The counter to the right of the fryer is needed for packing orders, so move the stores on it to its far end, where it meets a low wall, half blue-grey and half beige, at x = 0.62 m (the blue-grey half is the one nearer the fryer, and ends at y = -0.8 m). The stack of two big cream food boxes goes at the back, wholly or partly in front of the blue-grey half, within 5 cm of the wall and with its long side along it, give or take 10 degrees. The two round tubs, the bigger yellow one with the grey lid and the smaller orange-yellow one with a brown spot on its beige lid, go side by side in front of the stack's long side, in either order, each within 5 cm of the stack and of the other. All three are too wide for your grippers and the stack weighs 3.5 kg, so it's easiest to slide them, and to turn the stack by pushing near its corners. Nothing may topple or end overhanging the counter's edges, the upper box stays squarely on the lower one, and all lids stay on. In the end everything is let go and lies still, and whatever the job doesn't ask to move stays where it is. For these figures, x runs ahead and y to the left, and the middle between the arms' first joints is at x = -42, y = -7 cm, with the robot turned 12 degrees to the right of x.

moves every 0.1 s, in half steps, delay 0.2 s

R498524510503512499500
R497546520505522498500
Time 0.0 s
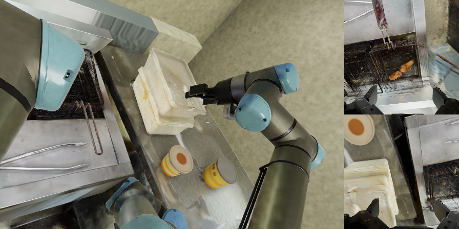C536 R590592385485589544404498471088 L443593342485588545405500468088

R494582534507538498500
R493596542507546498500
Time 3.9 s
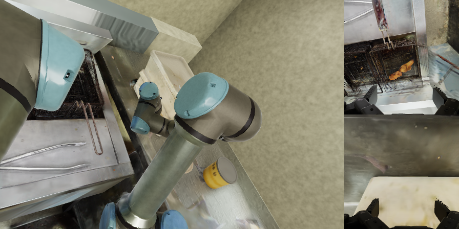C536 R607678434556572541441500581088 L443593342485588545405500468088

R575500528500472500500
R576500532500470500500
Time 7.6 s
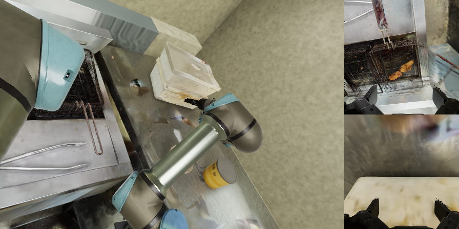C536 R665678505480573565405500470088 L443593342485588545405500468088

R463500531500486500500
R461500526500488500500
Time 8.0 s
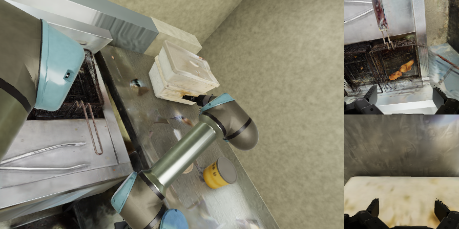C536 R660678510475573564407500463088 L443593342485588545405500468088

R456500522500490500500
R456500520500490500500
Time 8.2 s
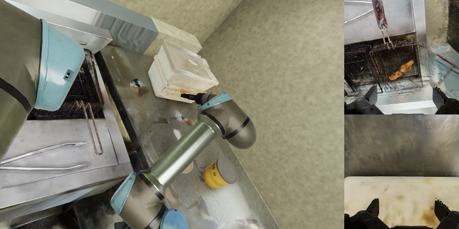C536 R657678512473573563408500461088 L443593342485588545405500468088

R456500520502492501500
R458500523500492500500
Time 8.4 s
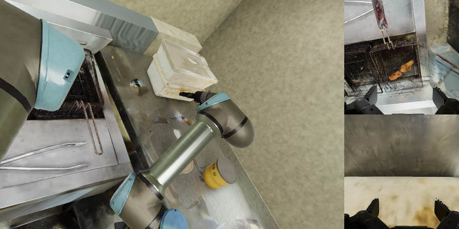C536 R652678515471573562410500457088 L443593342485588545405500468088

R456500522500492500500
R462500529500494500500
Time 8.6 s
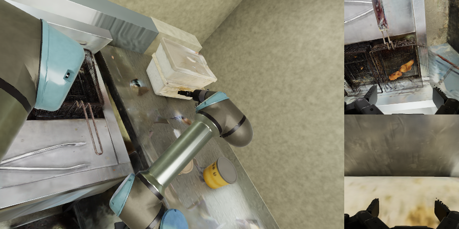C536 R650678516470573562410500456088 L443593342485588545405500468088

R466500530500494500500
R472500536
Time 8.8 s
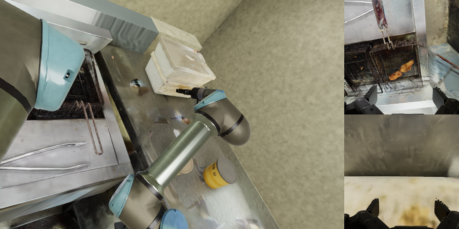C536 R646678518468573561411500454088 L443593342485588545405500468088

R475500538
R477500540
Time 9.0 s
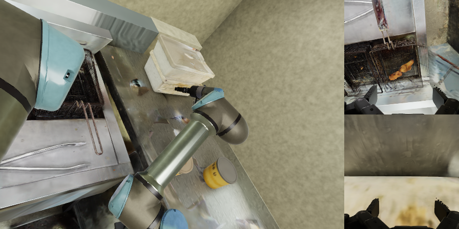C536 R643678522467573560412500452088 L443593342485588545405500468088

R475500540
R475500538
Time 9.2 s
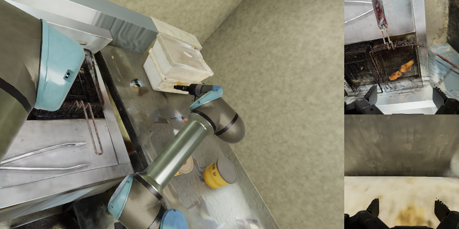C536 R642678525467573560412500452088 L443593342485588545405500468088

R475500538
R475500538
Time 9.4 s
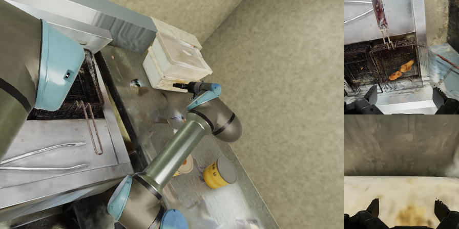C536 R639678529467573560412500452088 L443593342485588545405500468088

R475502538
R475502538
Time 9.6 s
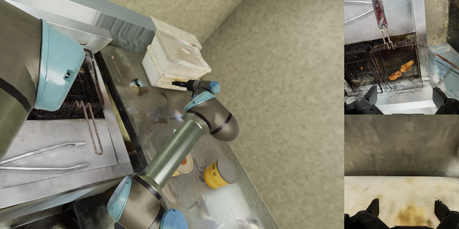C536 R638678532467573560412500452088 L443593342485588545405500468088

R475502538
R475500538
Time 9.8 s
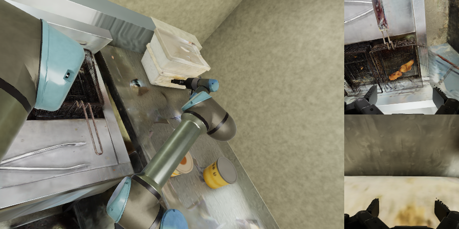C536 R636678535467573560412501452088 L443593342485588545405500468088

R475500538
R483500524
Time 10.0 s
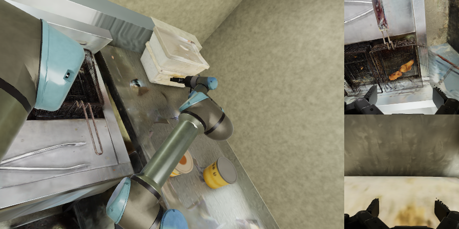C536 R634678538467573560412500452088 L443593342485588545405500468088

R490500509
hold
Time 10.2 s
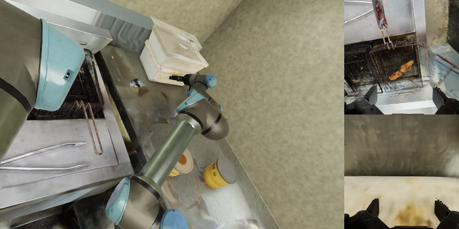C536 R632678542467573560412500452088 L443593342485588545405500468088

hold
hold
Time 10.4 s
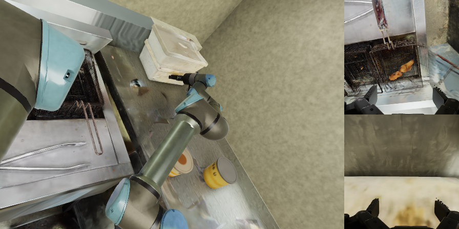C536 R631678542467573560412500452088 L443593342485588545405500468088

hold
R510496474501498503500
R522492446
R535482406503498503500
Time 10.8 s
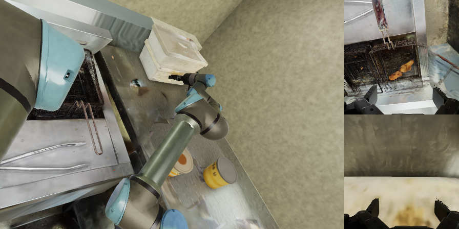C536 R631679542467573560412500452088 L443593342485588545405500468088

R537474388506498502500
R535474364507498505500
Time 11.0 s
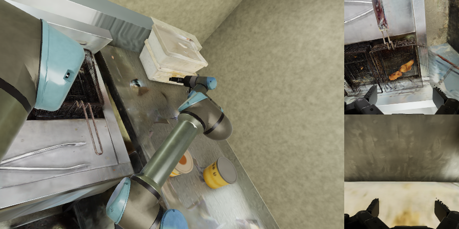C536 R634678534466572560413499451088 L443593342485588545405500468088

R533472359507498505500
R529472353509498505500
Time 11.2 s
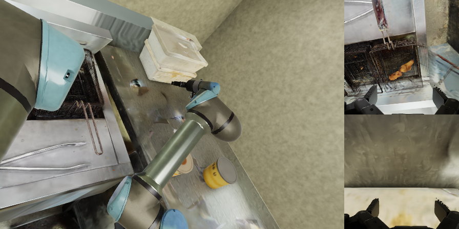C536 R637676525465571561413499451088 L443593342485588545405500468088

R527470352509496503500
R523472351511496504500
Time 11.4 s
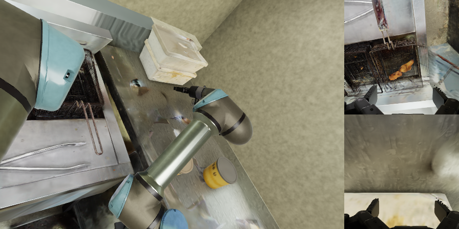C536 R639674512463569562413499450088 L443593342485588545405500468088

R523472351509496505500
R519472351509498505500
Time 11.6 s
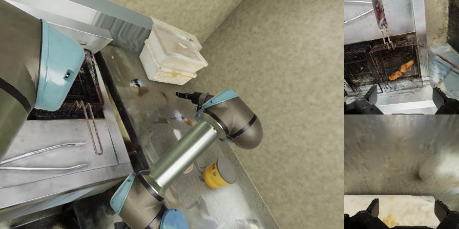C536 R642672499461567564414499449088 L443593342485588545405500468088

R519472351509498505500
R517472351511498504500
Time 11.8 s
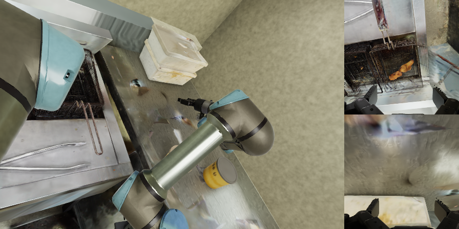C536 R644670485460564565415499448088 L443593342485588545405500468088

R517474351509498505500
R515474350507498505500
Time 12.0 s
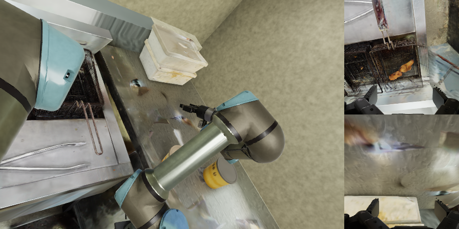C536 R645667472458562567415499447088 L443593342485588545405500468088

R515476350507500505500
R516476352508500503500
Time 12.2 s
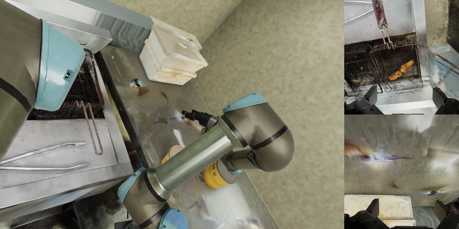C536 R647665458457559568415499447088 L443593342485588545405500468088

R515476350
R514476352
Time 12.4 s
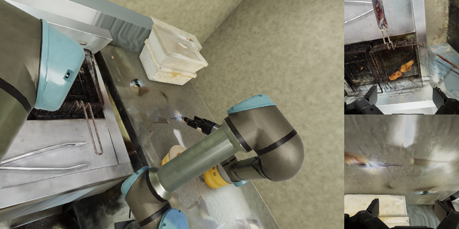C536 R648663444456557569415499447088 L443593342485588545405500468088

R513478349500502500500
R512480351498504499500
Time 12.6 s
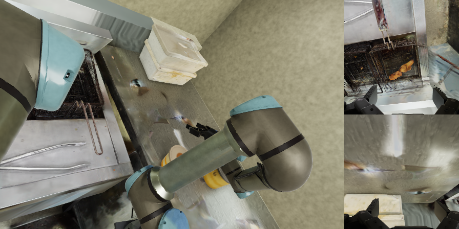C536 R649661431455556570415499447088 L443593342485588545405500468088

R511480348497504497500
R509482348495504496500
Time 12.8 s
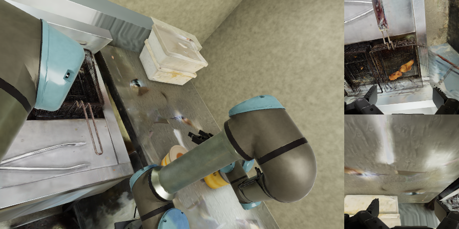C536 R651659417456556570415499447088 L443593342485588545405500468088

R509486348493504495500
R507498347491506495500
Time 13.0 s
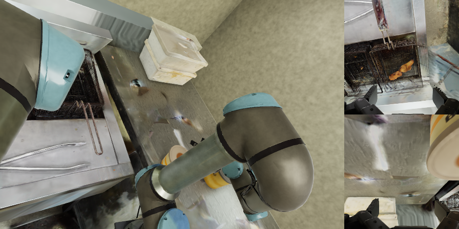C536 R652657403457557570414499448088 L443593342485588545405500468088

R505508348489506494500
R501532353488510493500
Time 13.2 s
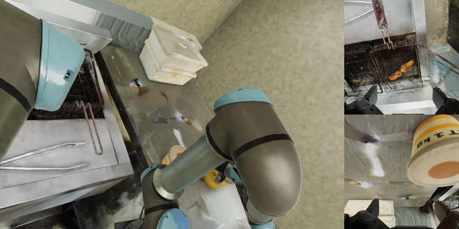C536 R653656389459559569414499450088 L443593342485588545405500468088

R497548358488512493500
R492570382488514493500
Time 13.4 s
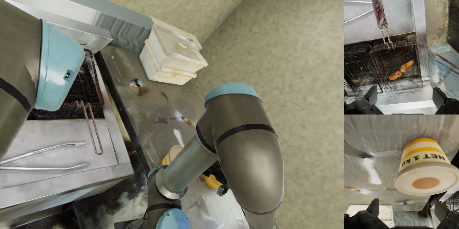C536 R653657376462563568413499452088 L443593342485588545405500468088

R491580403489514494500
R489578438491514497500
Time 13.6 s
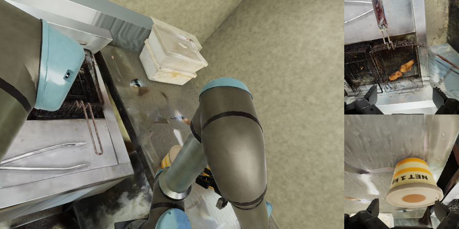C536 R653662363466566567411499455088 L443593342485588545405500468088

R490566458494512498500
R494536483496506499500
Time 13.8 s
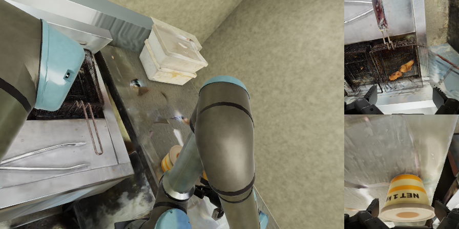C536 R652669355470569566409499459088 L443593342485588545405500468088

R498514493
R500500500
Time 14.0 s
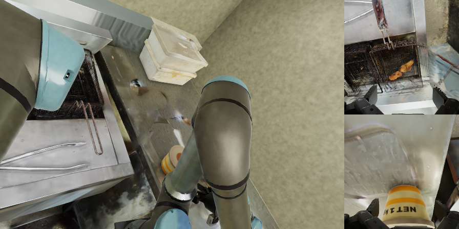C536 R651675352473570566407499463088 L443593342485588545405500468088

hold
hold
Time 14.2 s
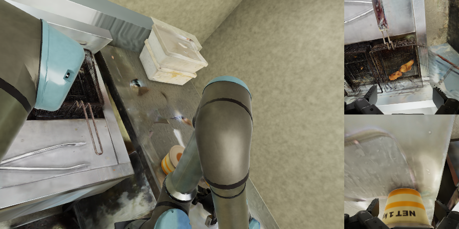C536 R651676351473571566407499463088 L443593342485588545405500468088

hold
R488516521
R476530542500502500500
R461544565
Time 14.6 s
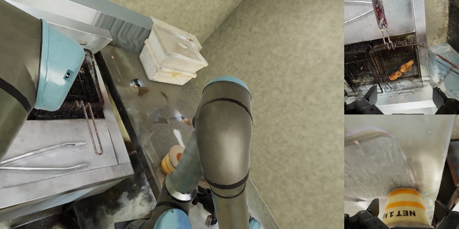C536 R651676352474571565407500463088 L443593342485588545405500468088

R460544568500504500500
R462534569
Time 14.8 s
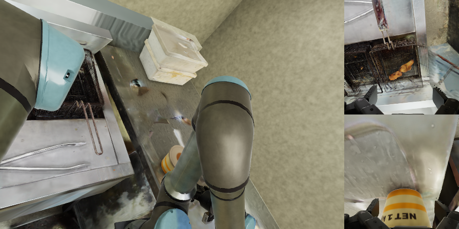C536 R649679356474571566407500463088 L443593342485588545405500468088

R468520565
R475506557
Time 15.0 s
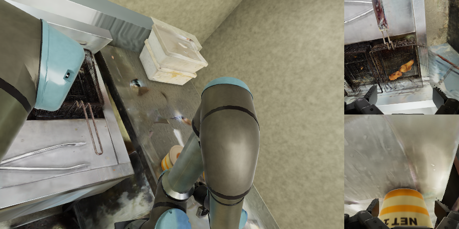C536 R645683362475571566407500464088 L443593342485588545405500468088

R478504549
R484500543
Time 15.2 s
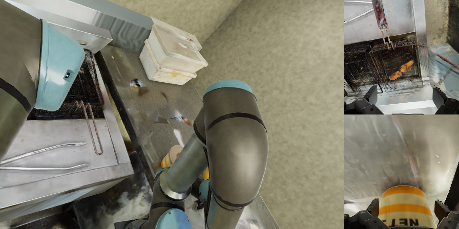C536 R643684368475571566406500465088 L443593342485588545405500468088

R487502542502502501500
R490500545502506501500
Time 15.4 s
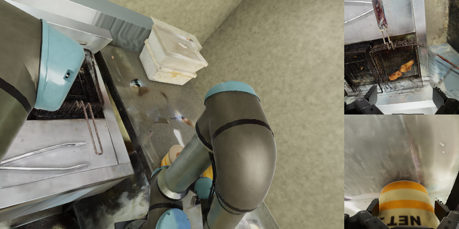C536 R641684372475571566406500465088 L443593342485588545405500468088

R490500550500506500500
R488500562499508502500
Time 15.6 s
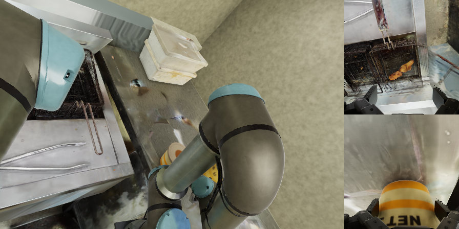C536 R640684376476571566406500465088 L443593342485588545405500468088

R488500572500508500500
R488500585502510501500
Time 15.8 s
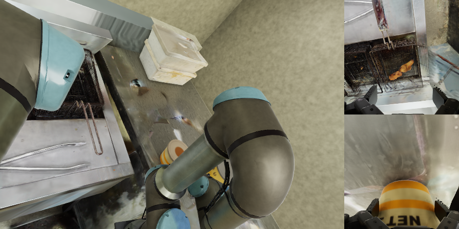C536 R639684380477571567405500467088 L443593342485588545405500468088

R486500589500510500500
R485500593499510502500
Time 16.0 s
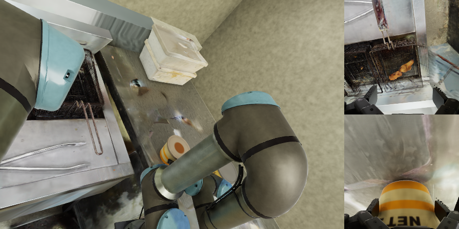C536 R638684389480571568404501471088 L443593342485588545405500468088

R488500591499510502500
R488500591500510500500
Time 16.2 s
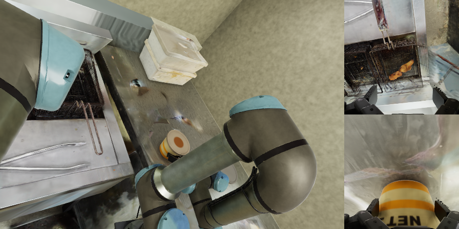C536 R637684398482571568403500474088 L443593342485588545405500468088

R488502591500510500500
R488500591500508500500
